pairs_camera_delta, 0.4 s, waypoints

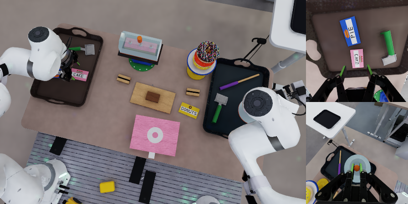R 460 6 819, 55 1 83, 31 93 -21, 22. L -387 -151 1039, 0 22 98, 25 -95 21, 73. Camera 1048, 0 -22 -98

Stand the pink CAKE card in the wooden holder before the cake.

R: position x=+0 y=+0 z=+0 grip=-22 | L: position x=-4 y=-5 z=+6 rotation rx=+0.0 ry=+0.2 rz=-1.8 grip=-1
